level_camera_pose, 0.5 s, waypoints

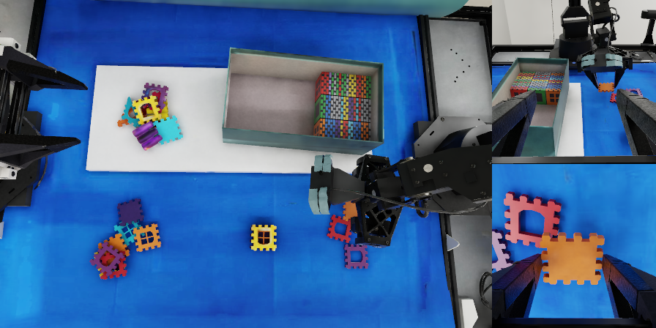R 246 615 37, -1 99 -13, 14 13 98, 47. L -178 358 129, 100 -2 -1, -2 -2 -100, 61. Camera 655, 6 98 20, 100 -6 0
R561654259499599487514513598047 L455589282600498499498498400061

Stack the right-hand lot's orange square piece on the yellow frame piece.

R560652259497599486514515598036 L456589282
